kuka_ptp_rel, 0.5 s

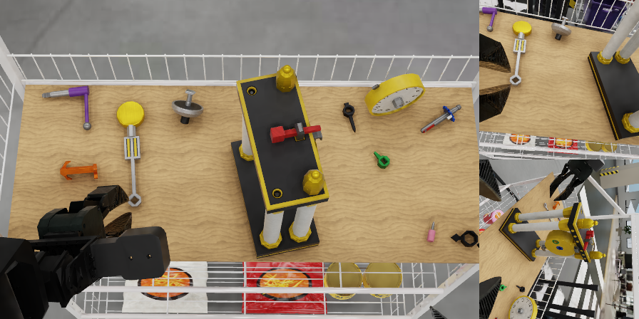R joints -17 -87 59 -119 -61 -14 10, 425 -198 183, 60 72 -35, 77 -64 -1, 90. L joints -61 56 -87 -115 19 50 -15, 528 186 69, 54 -23 -81, -84 -14 -53, 16. Camera 238 30 1025, 35 0 -94, 1 -100 0

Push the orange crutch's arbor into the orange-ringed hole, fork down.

R: GRIP(89.7)
L: PTP_REL {A1 1.59, A2 2.07, A3 -2.17, A4 -2.09, A5 -10.67, A6 3.40, A7 2.00}
L: GRIP(16.0)
